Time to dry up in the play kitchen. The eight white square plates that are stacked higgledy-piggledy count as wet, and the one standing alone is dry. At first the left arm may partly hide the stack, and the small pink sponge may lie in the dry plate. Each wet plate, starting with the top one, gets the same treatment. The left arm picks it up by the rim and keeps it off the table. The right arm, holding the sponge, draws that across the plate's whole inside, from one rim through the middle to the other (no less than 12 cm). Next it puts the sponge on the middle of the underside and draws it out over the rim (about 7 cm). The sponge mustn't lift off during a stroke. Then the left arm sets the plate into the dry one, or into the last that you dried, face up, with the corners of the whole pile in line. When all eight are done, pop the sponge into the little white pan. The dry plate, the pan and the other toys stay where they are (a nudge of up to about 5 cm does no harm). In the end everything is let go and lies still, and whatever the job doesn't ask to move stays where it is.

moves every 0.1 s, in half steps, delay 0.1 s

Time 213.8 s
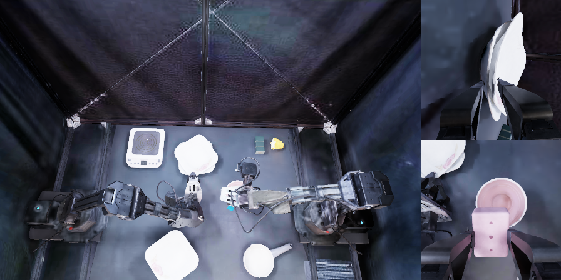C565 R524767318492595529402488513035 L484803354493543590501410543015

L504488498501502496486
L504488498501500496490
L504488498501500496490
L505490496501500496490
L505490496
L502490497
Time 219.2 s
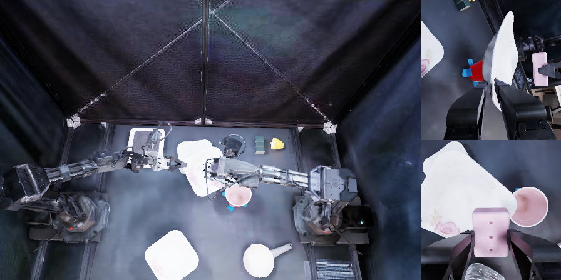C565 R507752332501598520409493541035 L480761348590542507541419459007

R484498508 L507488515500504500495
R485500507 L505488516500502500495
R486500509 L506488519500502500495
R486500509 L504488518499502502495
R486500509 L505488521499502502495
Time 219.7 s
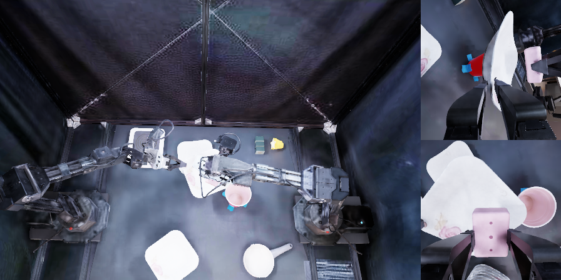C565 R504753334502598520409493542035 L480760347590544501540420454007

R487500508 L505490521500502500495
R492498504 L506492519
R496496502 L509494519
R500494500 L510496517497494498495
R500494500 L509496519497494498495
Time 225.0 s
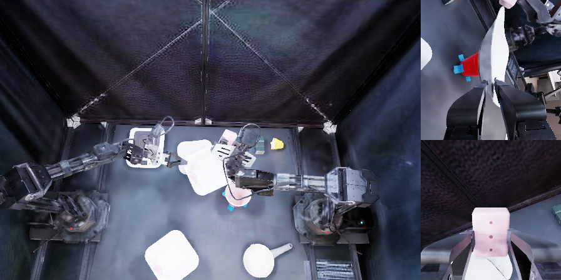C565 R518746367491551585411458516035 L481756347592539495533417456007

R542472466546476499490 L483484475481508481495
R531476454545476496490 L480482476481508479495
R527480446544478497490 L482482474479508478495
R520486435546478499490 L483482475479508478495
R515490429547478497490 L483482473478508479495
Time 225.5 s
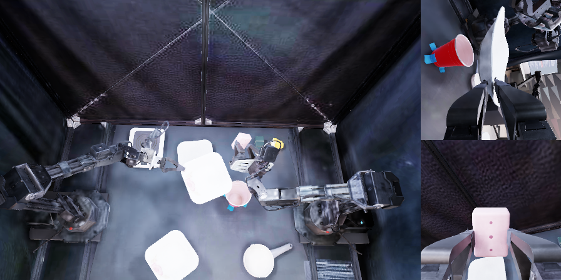C565 R528738359477521595412454489035 L479751339596523482516407466007

R504492424547478497490 L483486475480508480495
R496496420547478497490 L484490474480508480495
R483498418547478497490 L484490474478508479495
R474504417548478495490 L485490477477508481495
R463510419548480495490 L484488474478508479495
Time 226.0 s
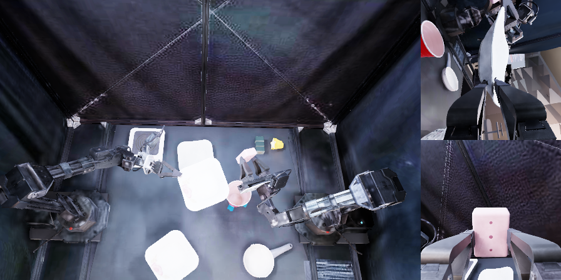C565 R530735344464489593416460463035 L477746332596504472498402479007

R456512418547480497490 L486488472478510479495
R447516420547478497490 L485490469477510481495
R443518419547478497490 L486490468479510482495
R460518443532484496490 L489494477487506488495
R456516445530486497490 L488496479487506488495
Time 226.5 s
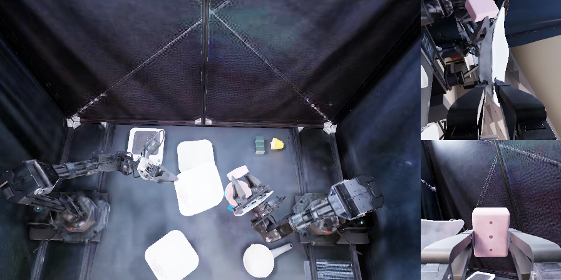C565 R521735329453460579422476442035 L475741326593485466482402494007

R446514438533484499490 L488494479483506485495
R451514445527486500490 L489498482485506489495
R448510442528484498490 L488498479485506489495
R443508439531484498490 L488496479485506487495
R447508444528486498490 L488498479487506488495
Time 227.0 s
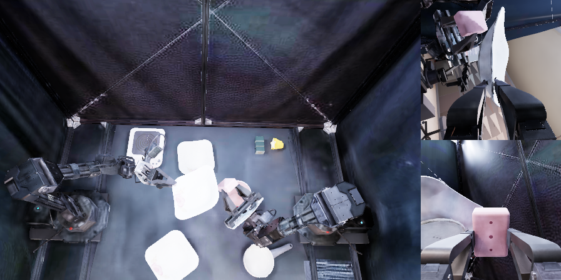C565 R512734319447444564429488431035 L473738322589472463472404504007

R444508447530486500490 L489498477487506488495
R442506450530486500490 L490496480485506487495
R445506453528488498490 L488496479487508488495
R462510467518492499490 L489500487489504495495
R468512472516494499490 L490502490491502496495
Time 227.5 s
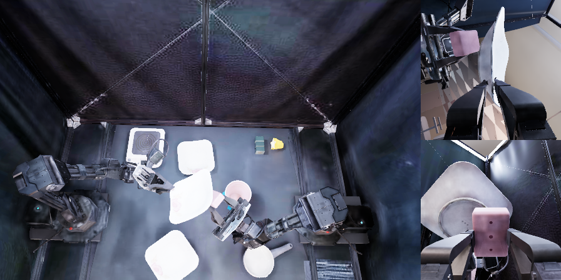C565 R501733308443432546436503423035 L472735318583460461462409514007

R469512475514494498490 L491504491491502496495
R468512476514494498490 L491504489494502495495
R472512480512494497490 L493506490492502497495
R476512482510494497490 L492506494494502498495
R479514485508496496490 L492506494
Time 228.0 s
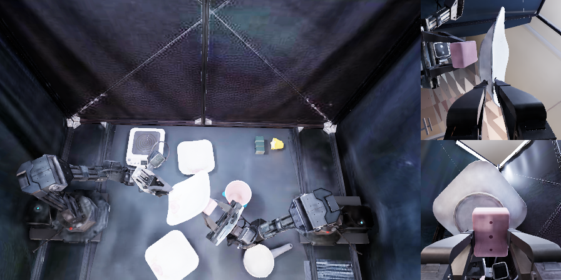C565 R495732303442428537439509421035 L471733316580454462458411519007

R479514488507498497490 L494506495496502499495
R481514486507498497490 L494508495496502499495
R481514486507496497490 L494506495494500498495
R483516490507496497490 L494504495
R489516495 L494508495
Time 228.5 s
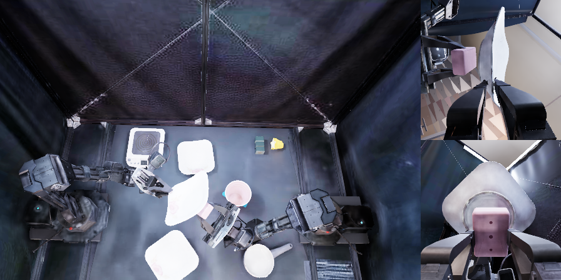C565 R492731300441425532441513421035 L471733315579451462456413521007

R491518499 L494510498
R494514498 L493510500
R495516496 L494510498
R497516498 L494510501
R498510499 L496508499
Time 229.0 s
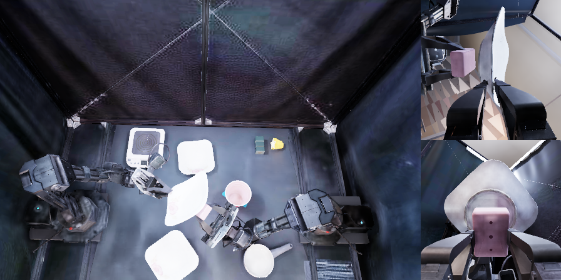C565 R491732300441425530441514420035 L471733314579451462456413522007

R498506499 L497506500
R500504500
R498504499
R500502500
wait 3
R488484503492496501490
R474468508485492504490
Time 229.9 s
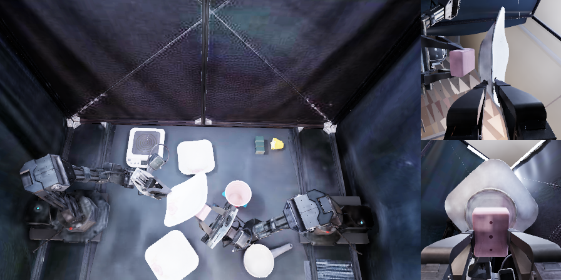C565 R491733300440426530441515420035 L470734314579451463457413522007

R467464511486492499490
R472462512488496496490
R483466513489500492490
R493466507488500489490
R503462500490500490490
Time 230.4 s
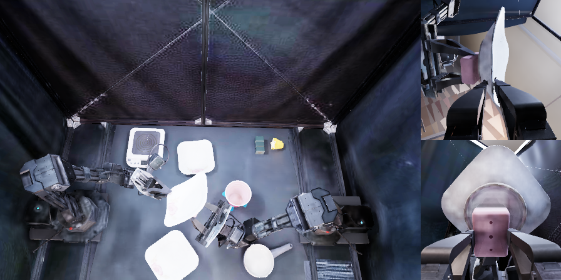C565 R484730302435432535444511418035 L470734314579451462457413522007

R510460490491500491490
R518452479490500490490
R524442473489500487490
R527432470487498483490
R528428471484498481490
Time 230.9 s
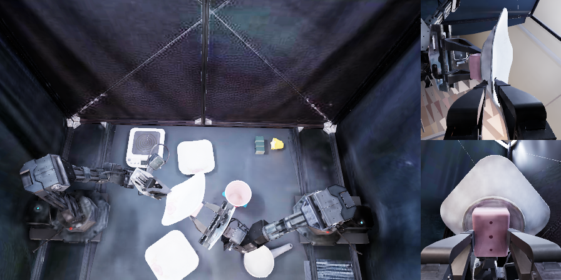C565 R486724300428444541444512418035 L470734314579451462456413523007

R526424474482498477490
R524422478479500475490
R512420487478502476490
R505418496476502478490
R499412502479502485490
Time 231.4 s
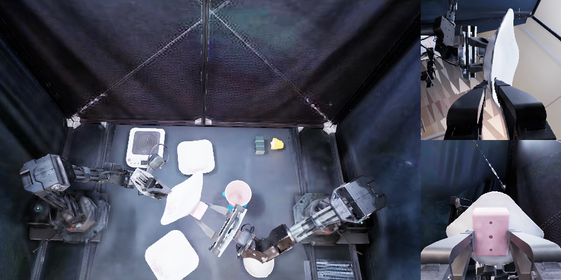C565 R489711295419466548445514418035 L470734314579452463457413522007

R496404505483502493490
R499400502488500499490
R502406501492500501490
R517432493480506500490 L501510478503496510495
R531456485470512498490 L503520458505490516495
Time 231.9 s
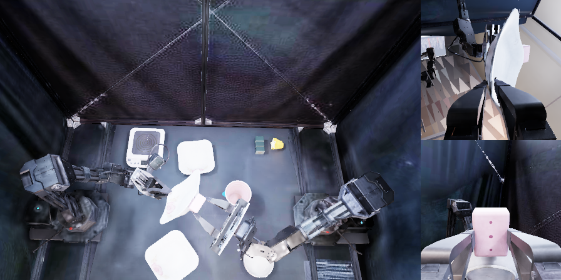C565 R489695296418478553444510418035 L470734314580452463458412522007

R535486483466506493490 L501528434508484523495
R530506492465498490490 L500536418509482529495
R522510501474496491490 L497524439506486522495
R521518505473492493490 L496526445506484522495
R521532508469486492490 L496530448508480526495
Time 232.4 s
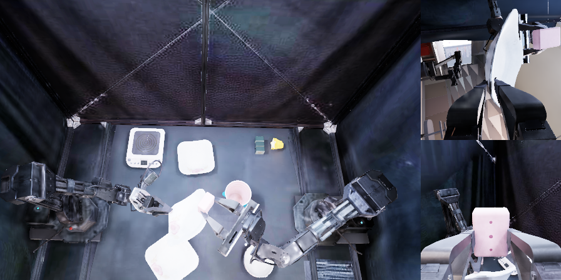C565 R495696296419498559441496419035 L471742301591471470472404510007

R518528506478488494490 L495524452504486522495
R518538513473490493490 L485526449504488525495
R520552520467492491490 L479530458505480531495
R525564523459496488490 L468532449505482538495
R527568524457500488490 L458532445503488540495
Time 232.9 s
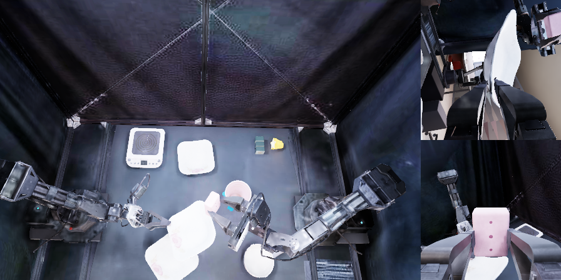C565 R499705298416517551447481418035 L468749292598492483492400498007

R526570522457504488490 L458530452499488539495
R525572523458506487490 L462524457497488538495
R525572523461510486490 L462520453497488538495
R525572523461514486490 L461520452500486537495
R517546515474508491490 L476510465498490526495
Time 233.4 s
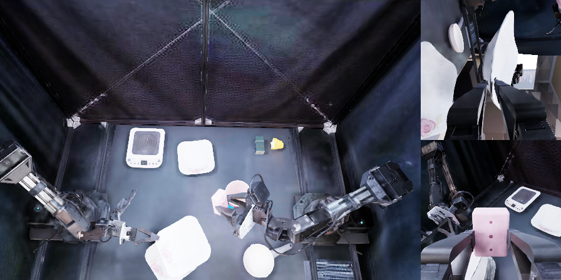C565 R506721303421542545440462430035 L458757282597523493522403491007

R514542515479510492490 L476510468499490522495
R512542514480510490490 L477512474504490522495
R512542514480512490490 L475512467505492524495
R509528511487508493490 L484504471502496514495
R507524510491508496490 L492500480501498508495
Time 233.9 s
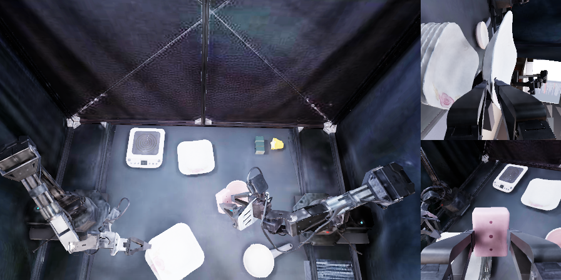C565 R509730306429555543431455443035 L452761277591541501541409491007

R507522510491508496490 L496496482501498506495
R506522509492508494490 L496496482502500504495
R506520509494506495490 L497494480502500504495
R503520507494506495490 L499494482
R501518508494506495490 L500494483502500501495
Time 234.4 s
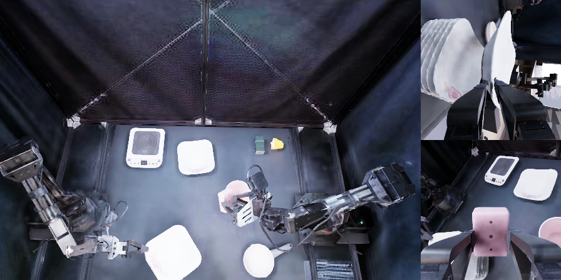C565 R512735307433561542427454450035 L450763276588546503547412491007

R501518508494506495490 L497494483503500502495
R501518508496506495490 L499492484
R499512504 L502492487
R498510503 L505492486
R496506502 L505490486
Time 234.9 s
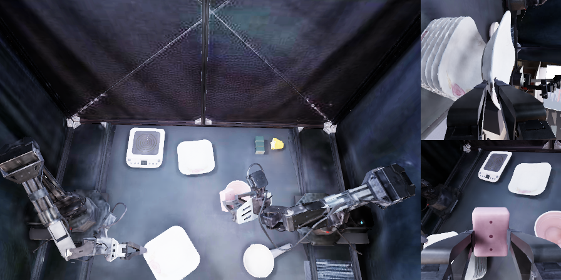C565 R513737309436565542424454455035 L448763275587549505549413490007

R494506501 L505488486
R494506501 L505488489
R494506501 L504492491
R496504502 L504494495
R496500502 L502498497
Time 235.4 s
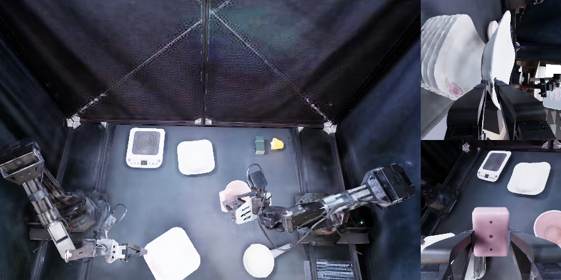C565 R513738309437565542423455455035 L449763274588548505548413490007

hold
hold
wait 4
L500516500500498497495
L500534500499496494495
L498552503499494492495
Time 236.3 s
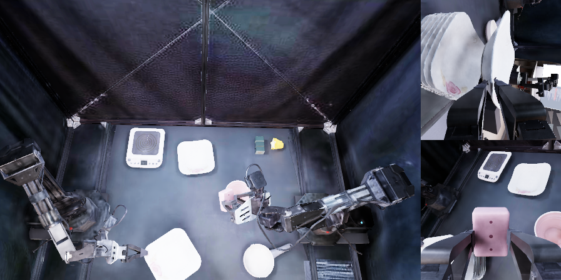C565 R512738309437565543423455455035 L450763273588546504547412492007

L495558506501494491495
L497552508504496491495
L497544508505498494495
L497536510
L496532512
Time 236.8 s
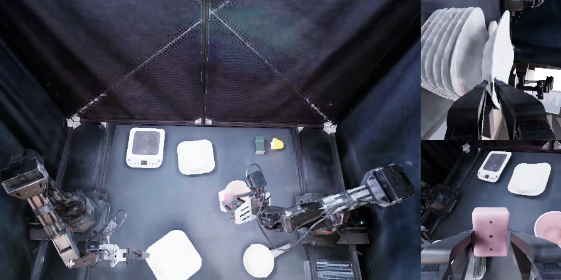C565 R512738309437565543423455455035 L449772272591541506541409496007

L496528512
L496524512
L495526514
L495524514
L495522514
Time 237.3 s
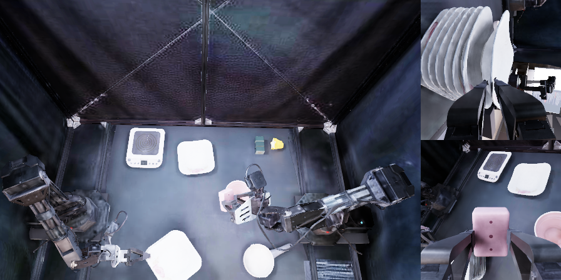C565 R512738309437565543423455455035 L450777272591540506541409495007

L495518511
L496514512
L495510514
L495508514
L495508514
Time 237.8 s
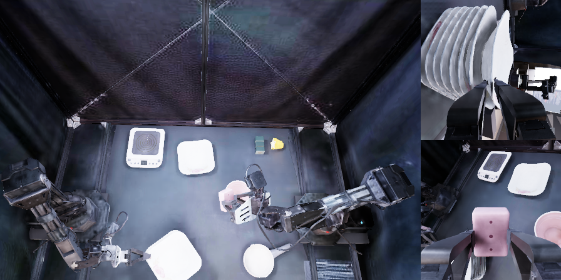C565 R512738309437565543423455455035 L450778272591540506541409495007

L495510514
L496506512
L497504508
L499502504
hold
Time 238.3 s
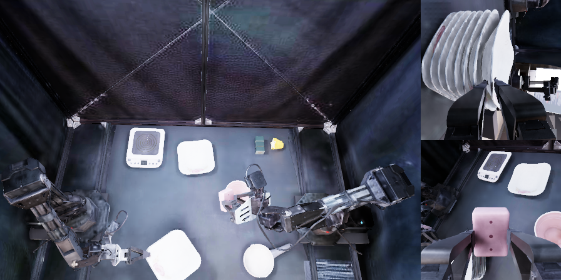C565 R512738309437565543423455455035 L449779273591541507541409494007

hold
hold
R503508502494502498490 L500498500500500500514
R508518506492506494490 L502496501500500500508
R512530511489512492490 L493498503500500500505
R515536513485514489490 L486498502
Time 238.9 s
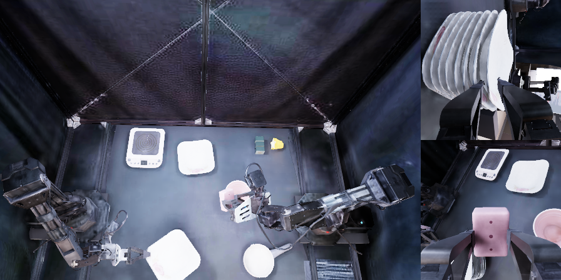C565 R513739309439567542421454458035 L449779273591541507541409494015

R518546516483518485490 L473498503
R521550515481520481490 L466496503
R521554515481522481490 L464486506
R522552514481522481490 L463478510
R522548514482522480490 L475474524493498500514
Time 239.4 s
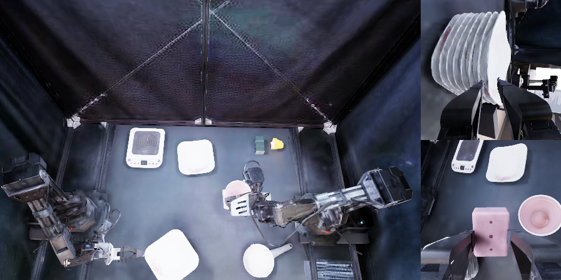C565 R516749313453578540412459475035 L443777274591540507541409493014

R522546514482524480490 L487472535486498502514
R519542514484522481490 L507488555479494502509
R517538510486520482490 L523504571474492501500
R514530508489516487490 L525512565477492501500
R513526507491514489490 L525516565482490501500
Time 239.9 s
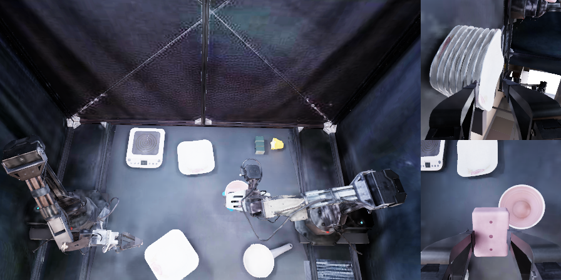C565 R520758316470588537405471493035 L442774284591541503541409507028

R513524507491514489490 L528520567484488501500
R513526507491516486490 L530524574486484499500
R513524507491514486490 L529524576492482501500
R511522505492514487490 L526526576496480502500
R511520505491514489490 L528528577499478504500
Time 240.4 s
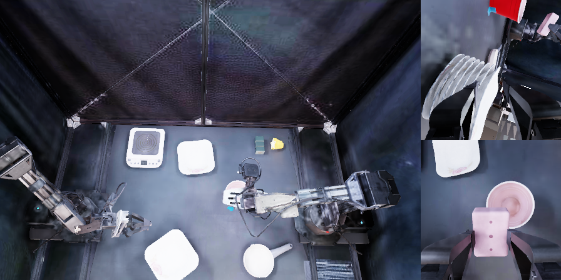C565 R523763318483592534402480505035 L448778299590542508539411522028

R508516503496508492490 L520520551499486504500
R508510503495508494490 L520522551501486506500
R506510502496506495490 L522524558501484508500
R508512503495508494490 L527528579501476508500
R506508502496506495490 L521518552501482506500
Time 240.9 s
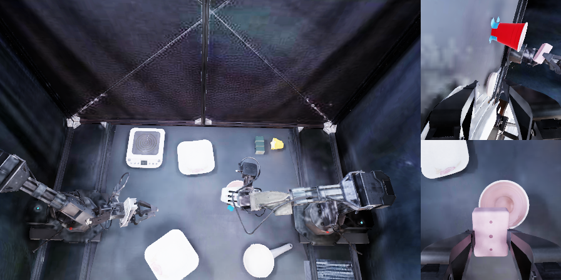C565 R524766318490594532402486511035 L452783313587545520540412527028

R504502501 L525512550500484503500
R504502498 L530514557499484504500
L534518579499478504500
L526514556499484504500
L528512553499486502500
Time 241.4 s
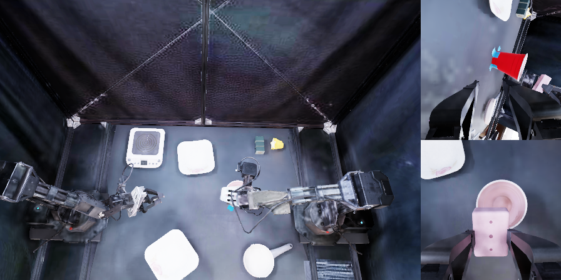C565 R524767319492595531402488513035 L457787326581549532540414532028

L533512561499486502500
L534518579498482503500
L525510558499486502500
L524512552498488499500
L525510550498490499500
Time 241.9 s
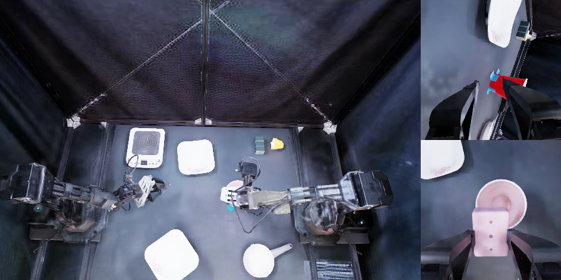C565 R524767318492595530402488513035 L461791338576551539539415536028

L524510559498488499500
L523506554500490497500
L518506540500492497500
L515502533500494497500
L513502529500494497500
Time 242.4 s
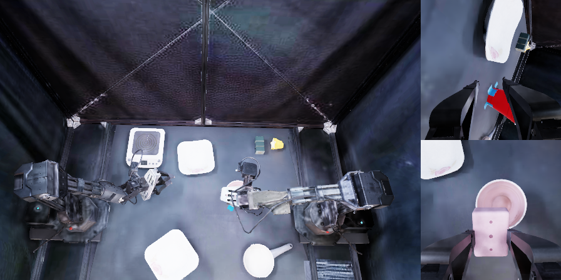C565 R524767318492595530402488513035 L465794347574552543538415538028

L513498529498494496500
L513500527498494496500
L510498527498494496500
L510498524498494496500
L511498525500494497500
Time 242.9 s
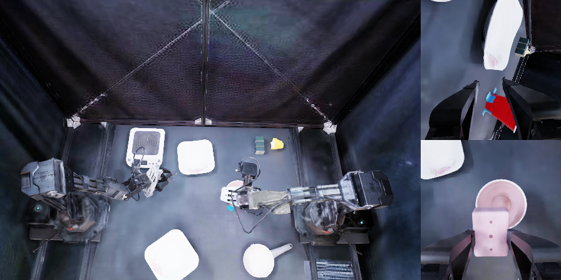C565 R524767318492595530402488513035 L466796350573552544537415539028

L510496520500494497500
L507494515
L506494512
L505494511
L505494511
L506492509
L503494510
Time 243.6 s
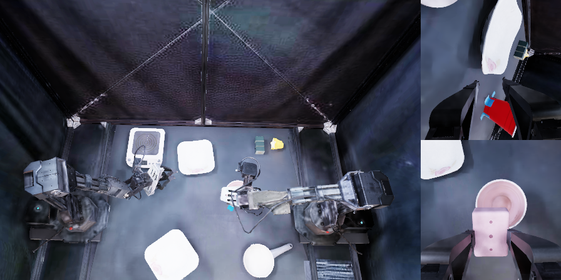C565 R524767318492595530402488513035 L467796352573552545536415540028

L501498506
hold
hold
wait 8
L505512504
L508524506497500500500
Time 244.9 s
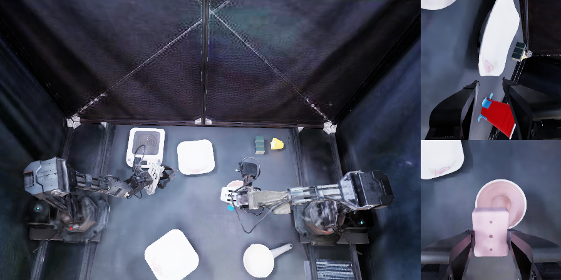C565 R524767318492595530402488513035 L468796353573551546535415540028

L515534511
L518534513498500499500
L515526511
L516514512
L519510511
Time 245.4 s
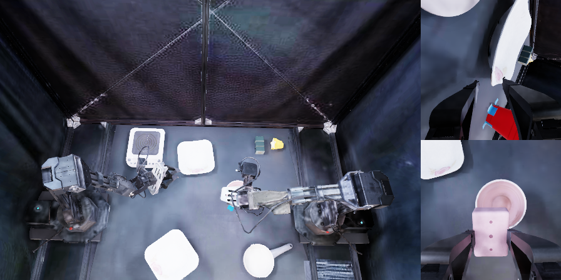C565 R524767318492595530402488513035 L470802355572553545535416542028

L516506509
L516504509
L516500509
L513502509
L513502509
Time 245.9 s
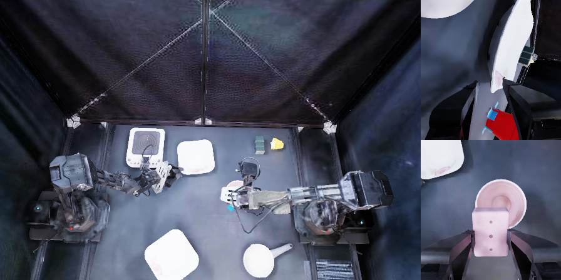C565 R524767318492595530402488513035 L474804357572552545535416542028

L511502508
L506502505
L503498502
L502500501498500499487
L500502500498500499487
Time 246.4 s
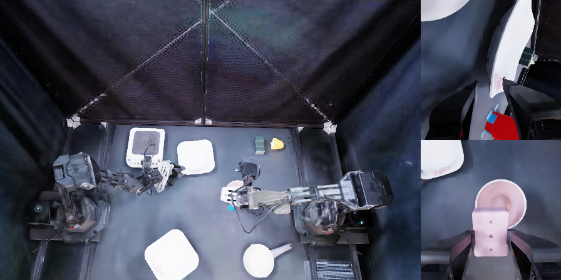C565 R524767318492595530402488513035 L476805358572552545535416542026

L500502500500500500478
L499500502500500500484
L498502499500500500493
L500498500500500500493
L500500500500500500493
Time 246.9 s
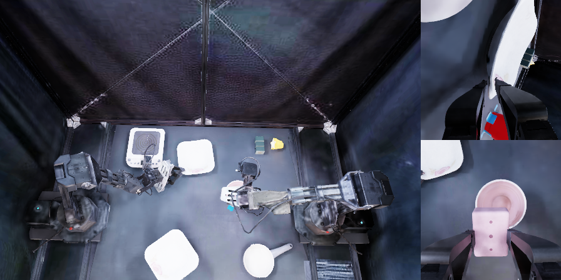C565 R524767318492595530402488513035 L476805359573552545534416543009

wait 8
L500486500
L500472500
L503442500501504498493
L507416497502508497493
L507428500502506497493
L508426499507516497493
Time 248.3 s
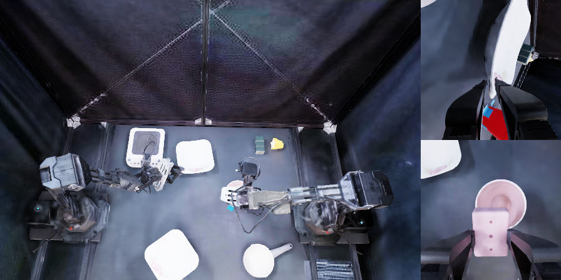C565 R524767318492595530402488513035 L475799357572555542537418543008

L512422494510526500493
L512414497520534500493
L512416497527538500493
R493482513502498494490 L514422495533538499493
R484466525502496487490 L514422495535538496493
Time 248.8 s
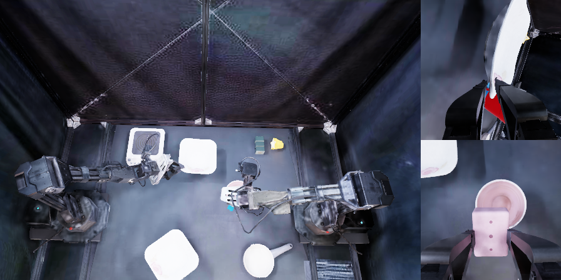C565 R524767319493595531402488513035 L476787355578554530547416528008

R475452538505494479490 L515428493535534496493
R472444549505496476490 L514430495534532497493
R475450544505496479490 L514440495528526496493
R475448544504496478490 L512442497527524497493
R473442544505494476490 L512438497530526497493
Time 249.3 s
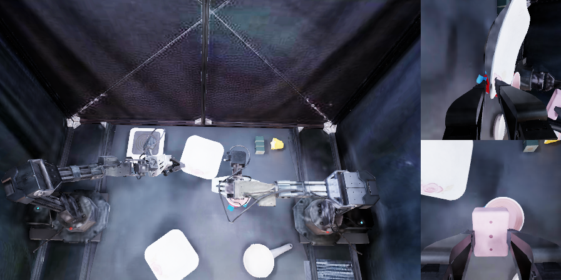C565 R520757326505594533400503508035 L477778353584550521552414499008

R477452538504496481490 L511442498525522496493
R473458537503498482490 L512438497528526496493
R465462539504496481490 L514430495531530495493
R461480533503498485490 L514428495529532494493
R462496522503500492490 L511436495525528493493
